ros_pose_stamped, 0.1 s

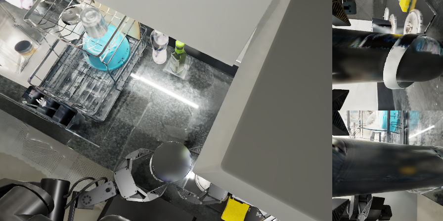R 257 -1 268, -6 94 -32, -100 -7 0, 103. L 239 34 203, 75 -58 -31, 61 79 0, 103. Camera 216 15 1012, 22 12 -97, 47 -88 0
right_pose: {position: {x: 0.2569, y: -0.0015, z: 0.2677}, orientation: {x: -0.594, y: 0.556, z: 0.425, w: 0.398}}
right_gripper: {position: 0.1030}
left_pose: {position: {x: 0.2391, y: 0.0342, z: 0.2028}, orientation: {x: 0.261, y: 0.765, z: -0.189, w: 0.558}}
left_gripper: {position: 0.1030}

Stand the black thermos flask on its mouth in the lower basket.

right_pose: {position: {x: 0.2554, y: 0.0067, z: 0.2668}, orientation: {x: -0.595, y: 0.553, z: 0.426, w: 0.398}}
left_pose: {position: {x: 0.2452, y: 0.0284, z: 0.2022}, orientation: {x: 0.261, y: 0.765, z: -0.189, w: 0.558}}
